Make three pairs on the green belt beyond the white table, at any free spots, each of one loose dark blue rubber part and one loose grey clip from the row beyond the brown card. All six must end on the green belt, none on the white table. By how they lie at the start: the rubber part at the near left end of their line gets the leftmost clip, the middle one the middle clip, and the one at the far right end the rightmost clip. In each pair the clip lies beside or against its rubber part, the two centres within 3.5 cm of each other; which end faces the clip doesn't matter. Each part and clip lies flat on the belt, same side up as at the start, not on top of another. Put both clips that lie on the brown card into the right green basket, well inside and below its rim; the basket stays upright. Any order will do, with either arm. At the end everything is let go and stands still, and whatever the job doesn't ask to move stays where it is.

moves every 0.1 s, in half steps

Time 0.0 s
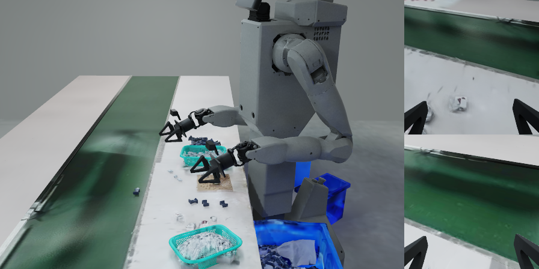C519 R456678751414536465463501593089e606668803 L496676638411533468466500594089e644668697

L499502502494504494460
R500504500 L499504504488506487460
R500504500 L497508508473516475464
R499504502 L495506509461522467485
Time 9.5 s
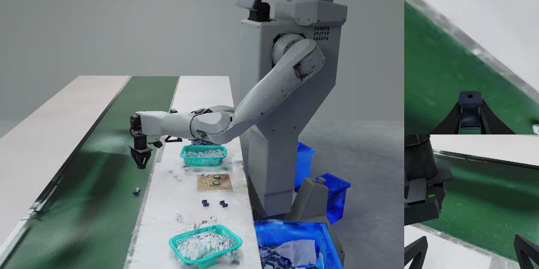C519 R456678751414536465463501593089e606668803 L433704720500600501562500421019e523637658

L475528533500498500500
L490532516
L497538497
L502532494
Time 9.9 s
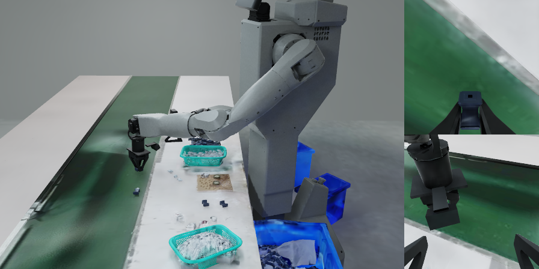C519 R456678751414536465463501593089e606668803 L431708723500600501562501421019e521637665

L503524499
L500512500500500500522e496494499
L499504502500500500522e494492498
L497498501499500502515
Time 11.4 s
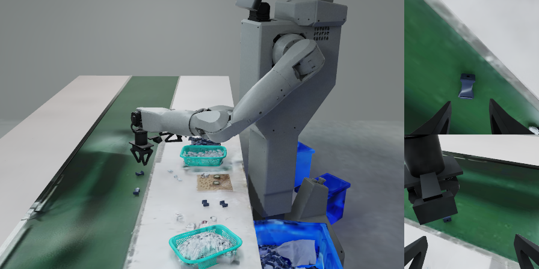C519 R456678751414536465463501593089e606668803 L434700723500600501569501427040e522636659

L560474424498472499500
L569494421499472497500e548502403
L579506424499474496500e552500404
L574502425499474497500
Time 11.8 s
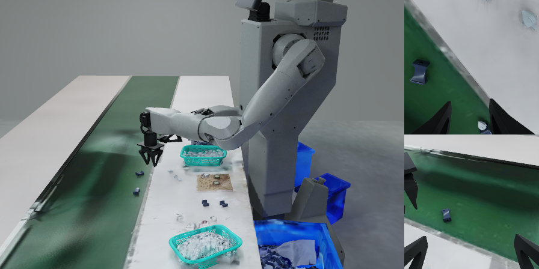C519 R456678751414536465463501593089e606668803 L448696708500600501583500444040e532637639

L567498422498472499500
L573504422498472499500
L579510422499472497500e567492416
L582512421499472497500e569486415
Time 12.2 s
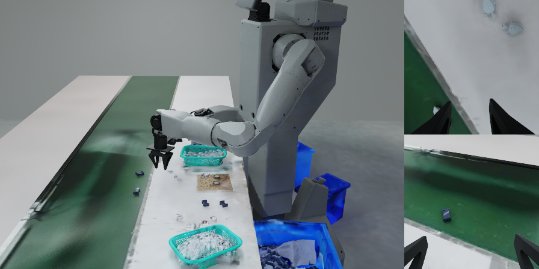C519 R456678751414536465463501593089e606668803 L461695695500600501592500462040e544637625

L579508418499472497500
L570500419500470500500
L573504422500470500500
L581510425499470497500e580480431
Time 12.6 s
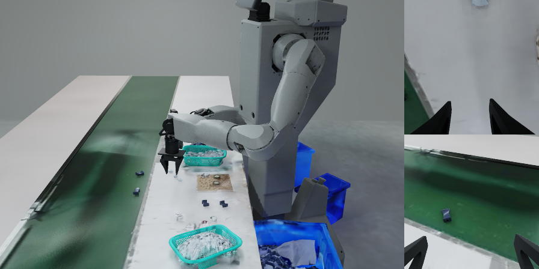C519 R456678751414536465463501593089e606668803 L474694680498600501598502482040e558635612

L587512425499472496500e582476434
L582506421499472497500
L574502419498470499500
L579508422499470497500
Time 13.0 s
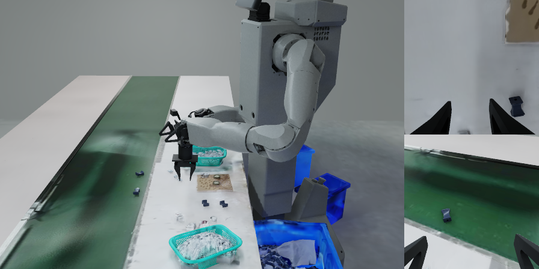C519 R456678751414536465463501593089e606668803 L487694666498600500600502502040e574630601

L584512426499472497500
L586514427499472497500
L586514427499472496500
L566516441501478496500
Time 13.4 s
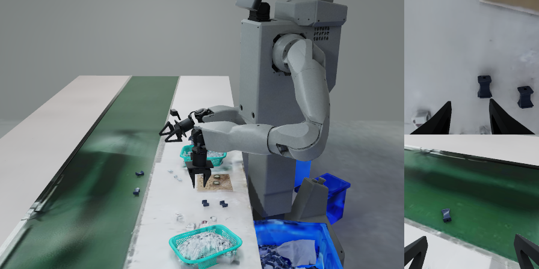C519 R456678751414536465463501593089e606668803 L500695655499600500598501519040e589627594

L549520458501484498500e564502494
L528532481499492497500e538518507
L520544503
L515542512
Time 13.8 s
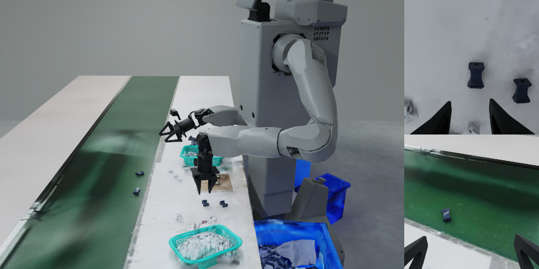C519 R456678751414536465463501593089e606668803 L506700649499600499597501526040e598628594

L506528506
L503514503
L500506500e506512506
Le506510506
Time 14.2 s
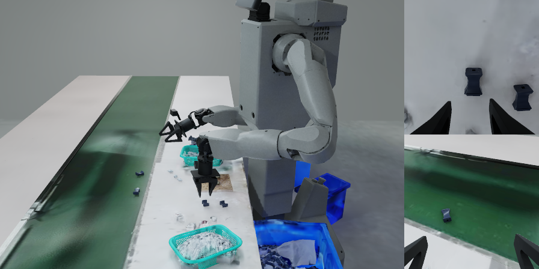C519 R456678751414536465463501593089e606668803 L506702649499600500597501526040e598629595

L505506504
L509510505
L507508505
hold
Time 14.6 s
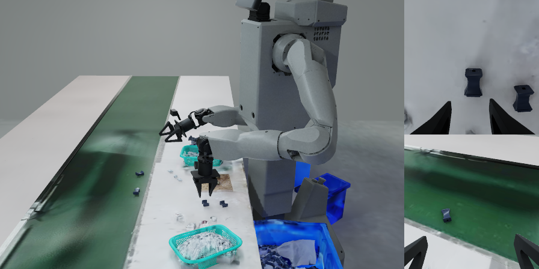C519 R456678751414536465463501593089e606668803 L506703649499600500597501526040e598630595

hold
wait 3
L501516503
L504532506500504500500
L504542506
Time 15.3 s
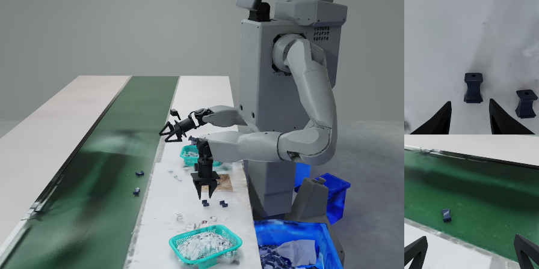C519 R456678751414536465463501593089e606668803 L506706650499600500597500525040e598632597

L504544506
L499532502e510526519
L498520499e511524517
L502514505
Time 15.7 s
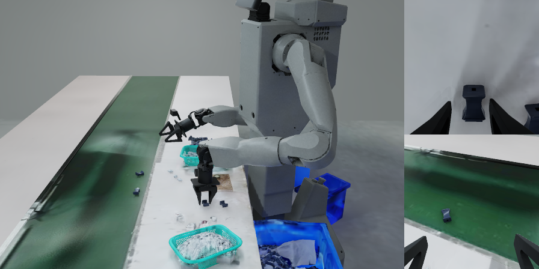C519 R456678751414536465463501593089e606668803 L506712650499600500597501524040e600636599

L507512505
L500502500500500500473
L498498499500500500473
L498498499499500502485
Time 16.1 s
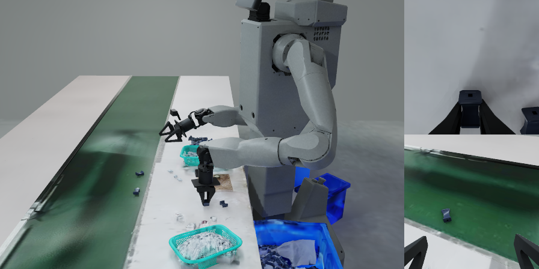C519 R456678751414536465463501593089e606668803 L507712650500600500597500524019e600636600

L498500499499500502495e507506505
L501500498500500500494e507506505
L503500503500500500494
L499500502500500500504
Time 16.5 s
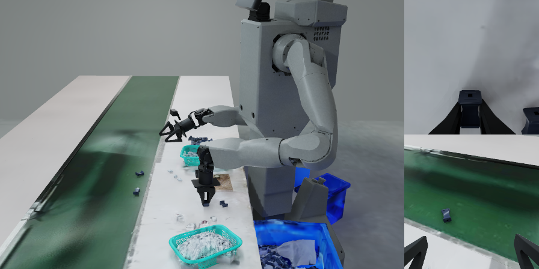C519 R456678751414536465463501593089e606668803 L507712650500600500597500524019e600637600

hold
L500480500
L497460501500504500500
L468442518500518500500
L433434531499530504500
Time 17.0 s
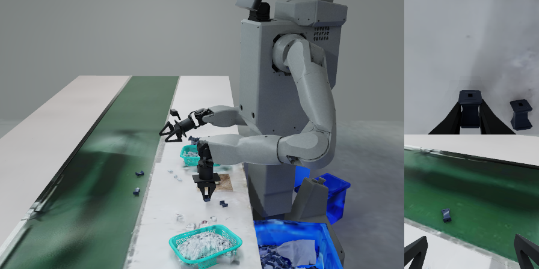C519 R456678751414536465463501593089e606668803 L508708653503600501598497519019e599636599

L401446543500536506500e409514522
L391462560502536507500e397522537
L398482565501534503500
L406490564500536500500
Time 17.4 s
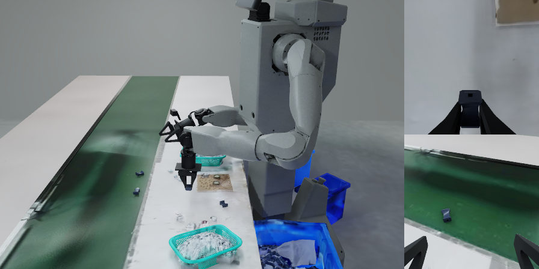C519 R456678751414536465463501593089e606668803 L488701663501600500600499491019e578639606

L400490559501534503500
L396488558501534504500
L400490559499534502500e394488545
L402490560499534502500e394482546
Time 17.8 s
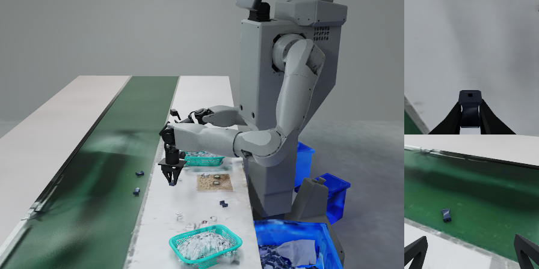C519 R456678751414536465463501593089e606668803 L471702675502600500594499467019e560640615

L400488559501534503500
L393484559501534504500
L400488559501534504500
L406494559499532502500
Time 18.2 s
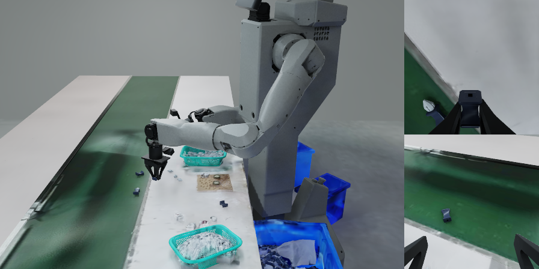C519 R456678751414536465463501593089e606668803 L453701685500600500584500445019e543637626

L412498560500532500500e417474565
L415500558500532500500e420470569
L414502554501530503500
L411502553501528504500
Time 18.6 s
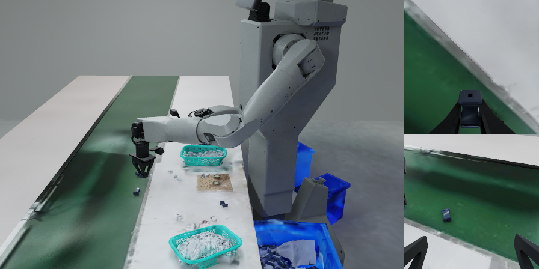C519 R456678751414536465463501593089e606668803 L437703696501600500570500428019e529633639

L439518538499522502500
L467530526500518500500
L488536515501510498500
L498540495
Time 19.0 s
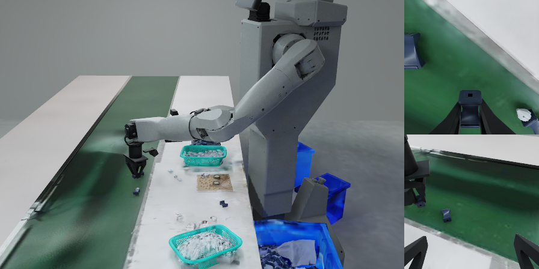C519 R456678751414536465463501593089e606668803 L430708702500600501561500421019e523632648

L499530491
L501522498
L500512500502500501522
L501504504502500501522
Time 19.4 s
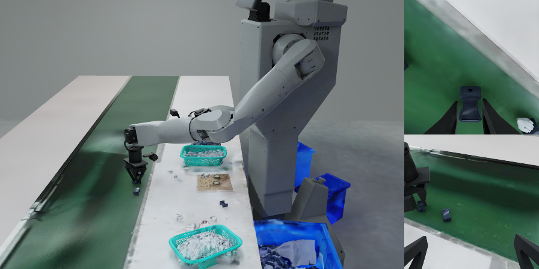C519 R456678751414536465463501593089e606668803 L430712700500600500562500422032e523633649

L499502502500500500515
L500500500
hold
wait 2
R501502496509496499460 L501482498
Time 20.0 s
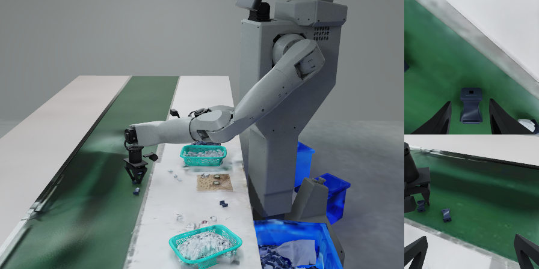C519 R456678751414536465463501593089e606668803 L430712700500600500562500421039e523633650

R503504492520492499460 L501464498500498500500
R504508489539484497460 L517436489501484503500
R504506484553476496479 L533418474501470503500
R500500483556472497495 L553436453499468502500
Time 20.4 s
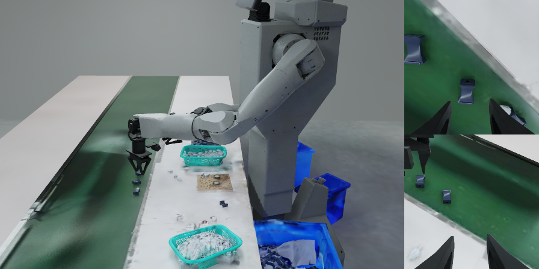C519 R458682749419549467452479585033e598668814 L435699700500600501571501429039e527632642

R498498487554472498500 L565466443498472499500
R500502487552470498500 L578488443499472497500
R501502485548468496500e393484589 L584498450501472498500
R497500490544470497500e397482579 L584500450501472498500e564498423
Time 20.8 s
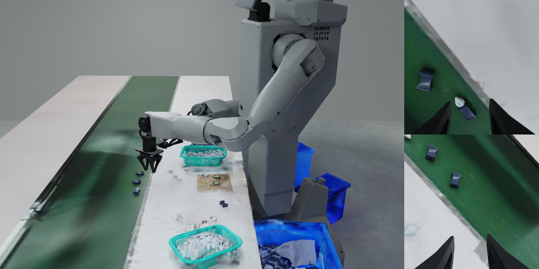C519 R460684745428562470436458565033e583666829 L449696691500600500583500445039e537633628

R494496494539474499500e401480566 L585500448500472500500e564490423
R493494495532478501500 L581496442499470502500
R496496494528478500500 L579496441499470502500
R500500487527478497500e484516469 L583500443500470500500
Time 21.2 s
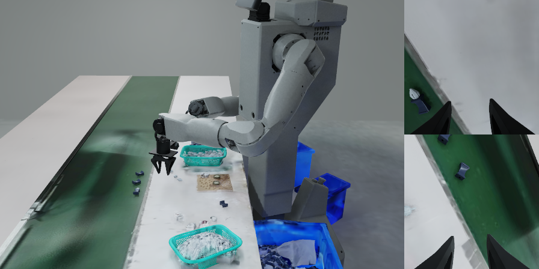C519 R459684745432569473428446544033e571665835 L463694683499600501592501461039e548633616

R504506482528474493500e466510483 L588506445499470497500
R501504481532470495500 L589506447501470498500e578484439
R498500482534466495500 L589504447501470498500e577478441
R491500495540462495500 L584498443498470499500
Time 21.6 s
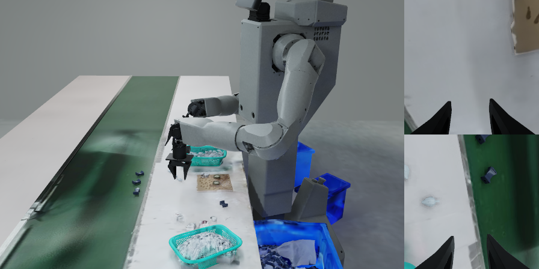C519 R463687740444578474417446517033e561664837 L480696675501600501598500480039e563631606

R486498497540460495500e390470528 L581496442497470501500
R485498495541456494500e406476508 L585502448500470500500
R490500486537454492500 L591506448501470498500
R499504480532450488500 L591506448499470497500
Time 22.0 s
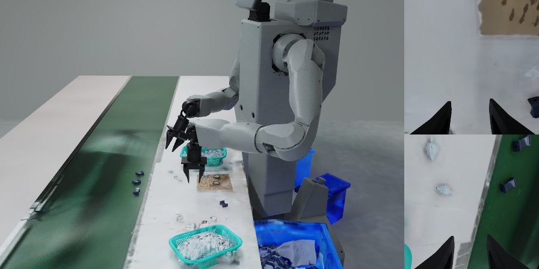C519 R465689737458589481415455473033e540658840 L497695664499600501600501503039e581628597

R490500488534446489500e416478491 L588504447498470499500
R484502490535442487500e417478483 L584502450500472500500
R490504481533438486500 L586504450501472498500
R503508475531432479500 L580506457499476497500e590486488
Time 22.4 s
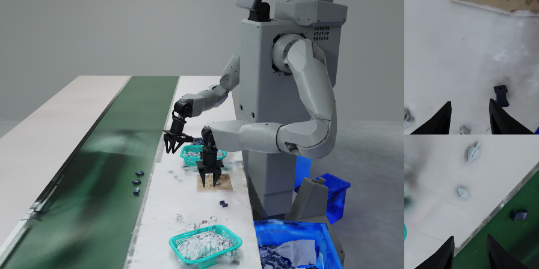C519 R466691734473595488429472436033e526655838 L510695656499600501598501520039e596624592

R495506479529430479500 L567506463499480497500e579492495
R490504481523432478500e413462475 L555508473499484497500
R488504481516436478500e415460476 L553512483501486496500
R491506488513446481500e430462483 L545510482501488498500
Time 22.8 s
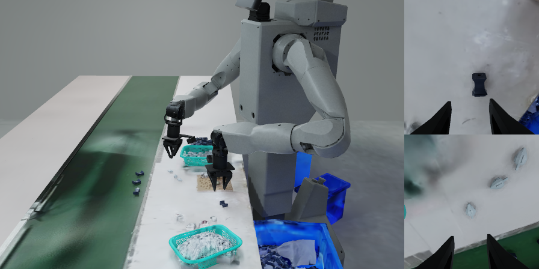C519 R469695730495600496468495405033e511649832 L521697651500600501595500532039e608622591

R486504497511458487500 L531504479498488499500
R483514500506480496500 L524506485498492499500
R490530498e480482501 L522512493501494498500
R502542501e485482507 L513524498
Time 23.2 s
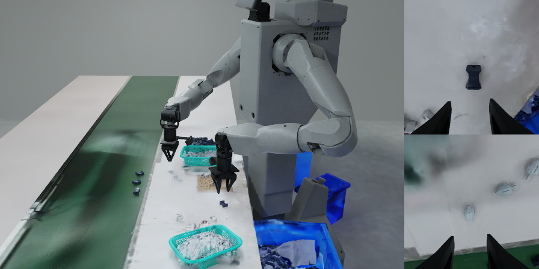C519 R468699729500600500483500402033e505646831 L525698649499600501593500537039e613622591

R501534504 L509534499
R483514505 L499528497
R489514502 L500522500e510524514
R497510501e490488505 L499510504e509518512
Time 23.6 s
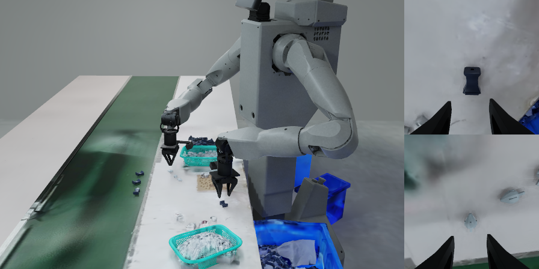C519 R467703729500600500482500402033e505645831 L525702647499600500593501538039e615624592

R499504502e488486504 L504508506
R495498502 L507506505
R489494502
R494496500 L496498499
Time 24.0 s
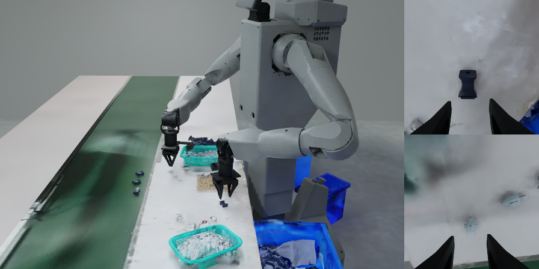C519 R467704729500600500482500402033e503644832 L526703648500600500593500537040e615625593

L496498499
hold
R489514500500494500500 L496514501500502500500
R484528503500490500500 L493528502
R487526502500490500500 L495526502500502500500
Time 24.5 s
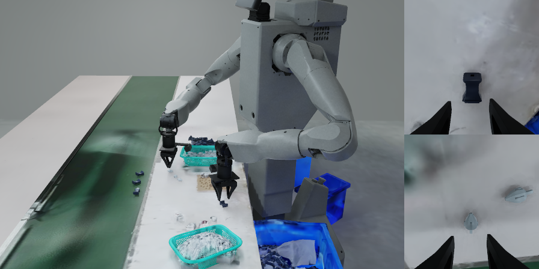C519 R465706730500600500485500401033e503643831 L525705648500600501593500537040e615626593

R497522501 L499524504
R501520498e490492498 L501522503
R503520499e490492498 L502522501e513524517
R497516501 L506520502e515524518
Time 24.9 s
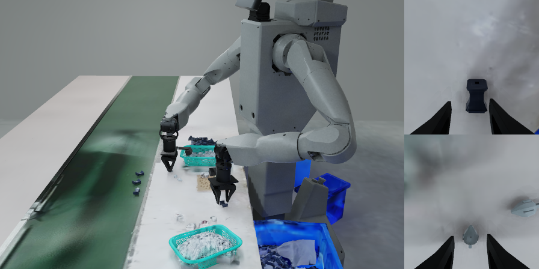C519 R466711730500600500488500401033e502643831 L524709647499600500593501536040e615628595

R494510500 L510522508
R499512497 L512524509
R501510498 L505516504
R503510499 L504510501
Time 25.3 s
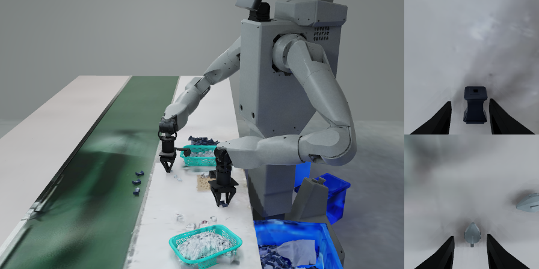C519 R464712730499600500487500401033e502643831 L524712648499600500593500536040e616631597

R503504499500500500475 L504504501500502500473e511514510
R505500498500500500475e491490501 L502500501500502500473e512514513
R503498497501498498486e491490501 L506504506500500500485
R503500497 L509506510501500498495
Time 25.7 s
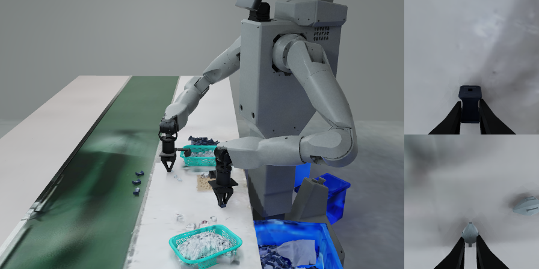C519 R464712730499600500487500401012e501642831 L524712647499600499593502536019e617633598

L506502506501500498494
L506502506501500498494
R503502499498500499505 L506502506501500498504
L505504504
